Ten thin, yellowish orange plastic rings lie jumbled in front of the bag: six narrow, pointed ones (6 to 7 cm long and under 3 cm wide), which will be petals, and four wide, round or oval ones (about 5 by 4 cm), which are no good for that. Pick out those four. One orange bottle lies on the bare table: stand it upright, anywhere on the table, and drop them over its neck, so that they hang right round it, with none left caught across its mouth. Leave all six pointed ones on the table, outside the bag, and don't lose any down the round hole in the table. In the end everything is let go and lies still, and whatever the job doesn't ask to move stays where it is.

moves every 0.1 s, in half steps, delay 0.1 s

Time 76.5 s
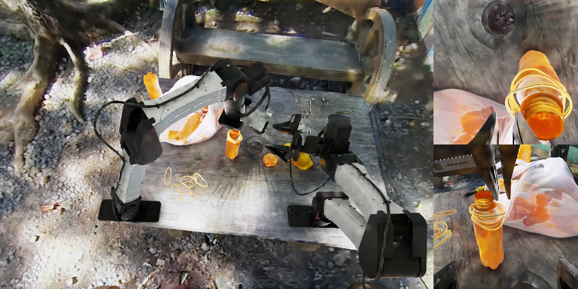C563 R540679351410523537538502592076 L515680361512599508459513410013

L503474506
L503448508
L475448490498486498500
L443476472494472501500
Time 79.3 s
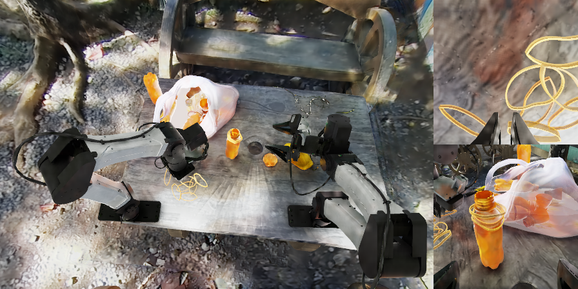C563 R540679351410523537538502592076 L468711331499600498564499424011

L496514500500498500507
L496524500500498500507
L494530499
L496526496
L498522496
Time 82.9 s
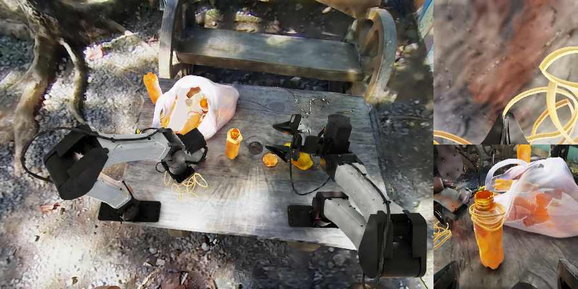C563 R540679351410523537538502592076 L467719331500600498567499425003

L478480538
L484464538502508502500
L514434539506510497500
L543408544509510493500
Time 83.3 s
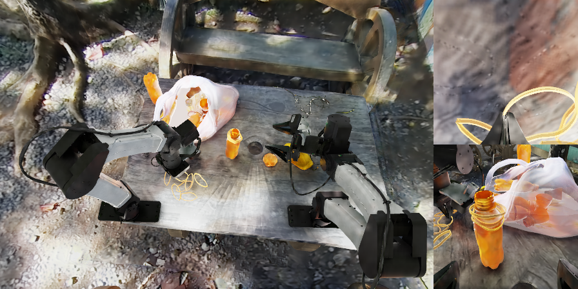C563 R540679351410523537538502592076 L462717335496600495568499427003

L576382553513508491500
L596368555513508491500
L610364555515506490500
L614364551513502491500
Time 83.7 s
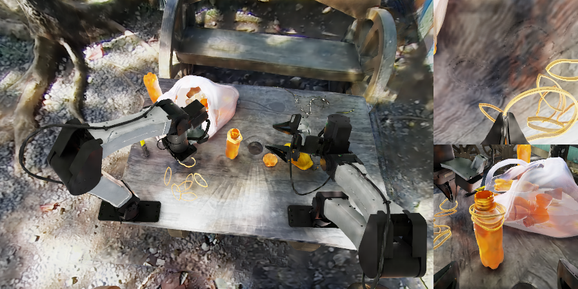C563 R540679351410523537538502592076 L472699343498600498566500425003

L616368551513500491500
L620372552515500488500
L626402554515500490500
L632428555513500491500
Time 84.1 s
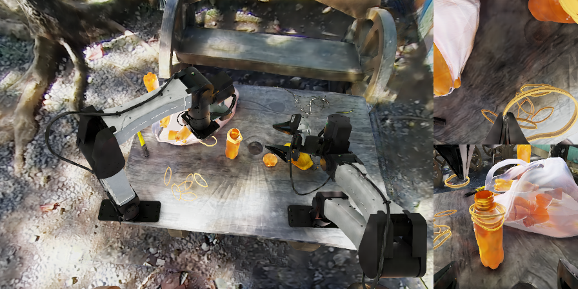C563 R540679351410523537538502592076 L490678352500600502566502425003

L600470538510500495500
L567498523506500495500
L531498507
L518488500506502495500
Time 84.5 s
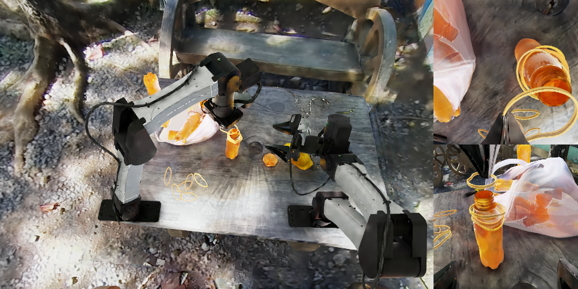C563 R540679351410523537538502592076 L504676358501600505566503425003

L516482498506502495500
L516482498506502495500
L516482498506504495500
L514484497506504495500
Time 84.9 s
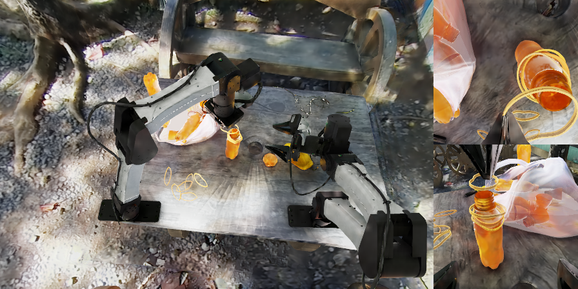C563 R540679351410523537538502592076 L504676359501600505567503426003

L510488497
L506492497
L504492500
L502496500
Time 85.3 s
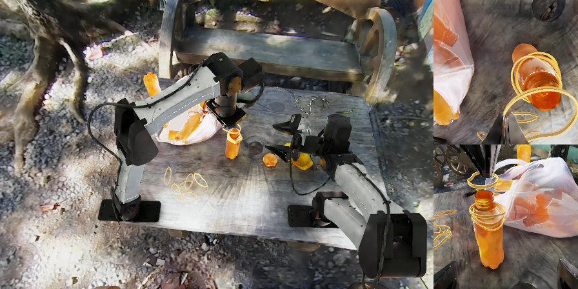C563 R540679351410523537538502592076 L506675358503600507566503425003

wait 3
L504502498
L506506495
L506516495
L502522496
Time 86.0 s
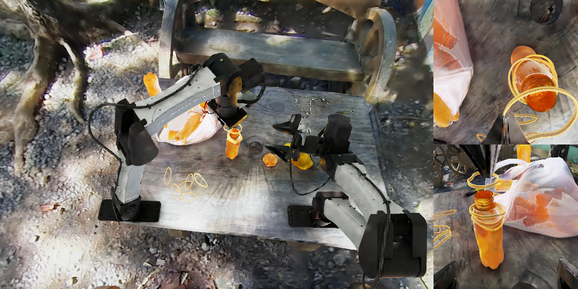C563 R540679351410523537538502592076 L507674358504600508565503424003

L493528493
L489524493
L489522493
L489518493
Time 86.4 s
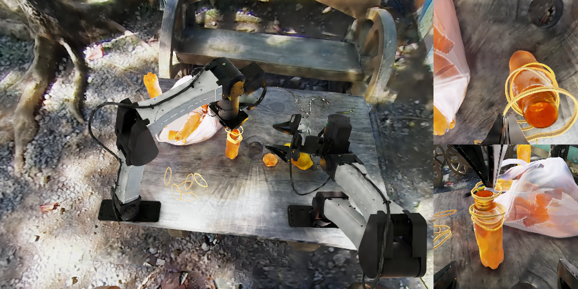C563 R540679351410523537538502592076 L508678359504600508565503424003

L489516493
L489508493
L489502493
L489498493
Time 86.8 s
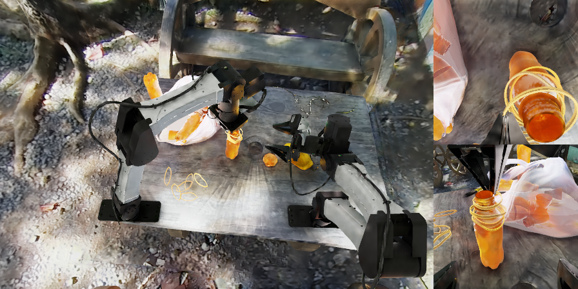C563 R540679351410523537538502592076 L508681359503600507565504424003

L489498493
L489496493
L489496493
L491494495
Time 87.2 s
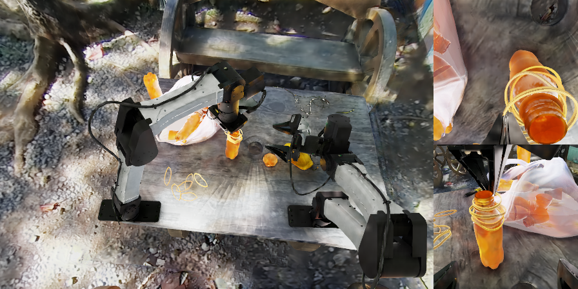C563 R540679351410523537538502592076 L508681358503600507565504424003

L496494496
hold
hold
hold
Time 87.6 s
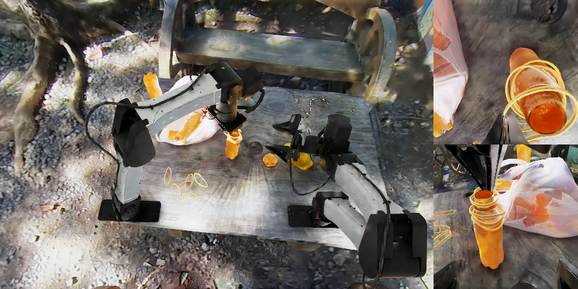C563 R540679351410523537538502592076 L507681358503600507566504425003

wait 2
L500500500498500500514
L498500502498500500507
hold
L496500504
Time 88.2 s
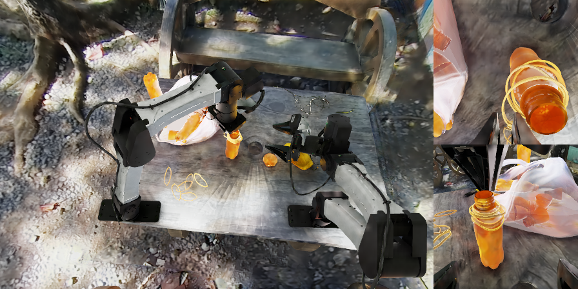C563 R540679351410523537538502592076 L507681358503600507566504425011

L496474504
L494450505
L475432488
L451438471
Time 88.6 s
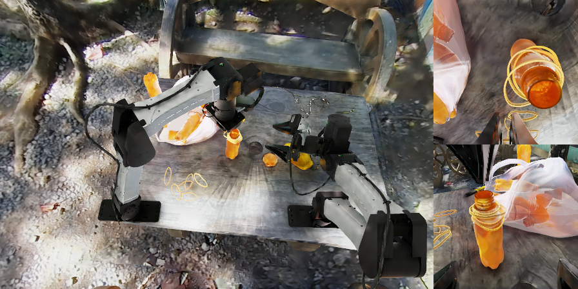C563 R540679351410523537538502592076 L505675356502600507566504425010

L421450450
L407452439
L425468451
L448484467
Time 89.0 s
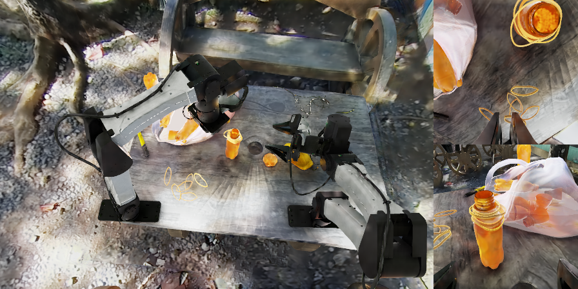C563 R540679351410523537538502592076 L493666348504600508566503425010

L474502484
L487510493497500506500
L494510499
L496508498
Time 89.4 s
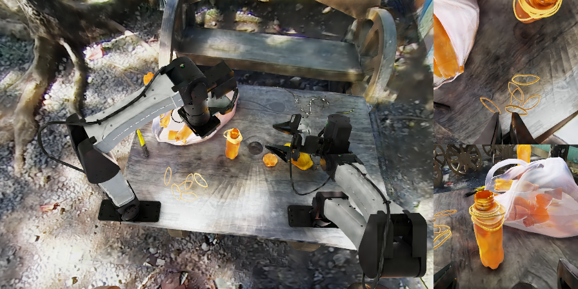C563 R540679351410523537538502592076 L489664345505600508566503425010

L496508498
L496508500
L496506500
L498506500
L500506500
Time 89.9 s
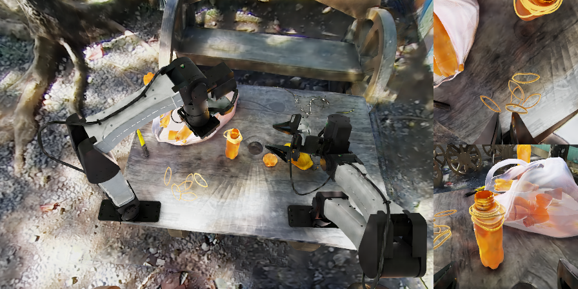C563 R540679351410523537538502592076 L488664345504600508566503425010

L500506500
L500504502
hold
hold
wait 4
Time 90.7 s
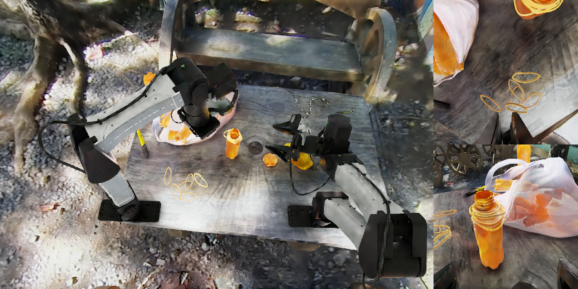C563 R540679351410523537538502592076 L488665345503600507566504425010

hold
hold
hold
hold
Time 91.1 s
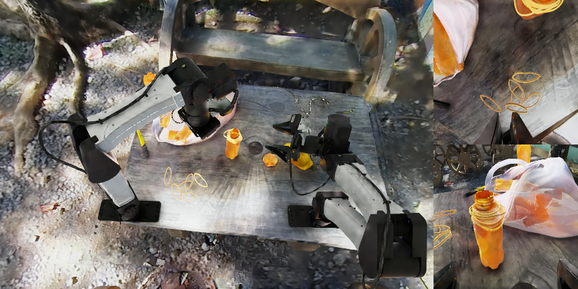C563 R540679351410523537538502592076 L488665345503600507566504425010

hold
hold
hold
hold
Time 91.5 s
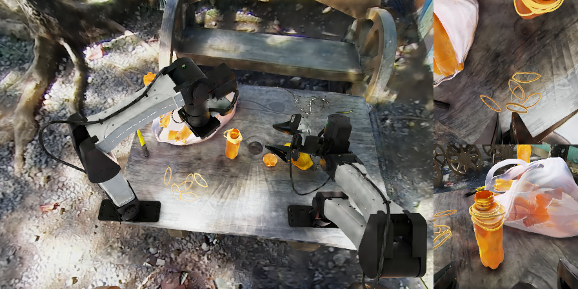C563 R540679351410523537538502592076 L488665345503600507566504425010

hold
hold
hold
hold
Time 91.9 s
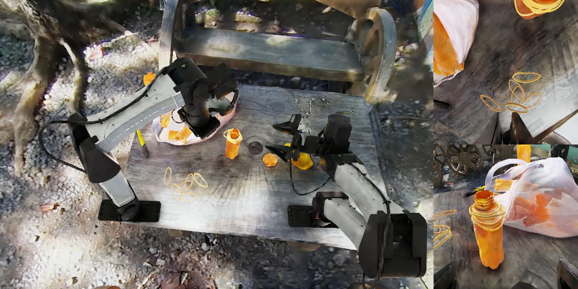C563 R540679351410523537538502592076 L488665345503600507566504425010

done
